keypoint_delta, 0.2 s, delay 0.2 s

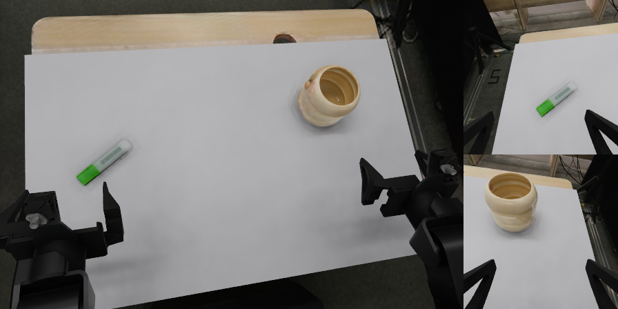R 356 491 109, -4 55 83, 98 -14 14, 99. L -173 478 42, -20 53 83, 98 14 15, 99. Base. Camera 609, 14 97 22, 99 -14 0

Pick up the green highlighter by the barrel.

R500500500496501499504499501 L500500500 B520500500
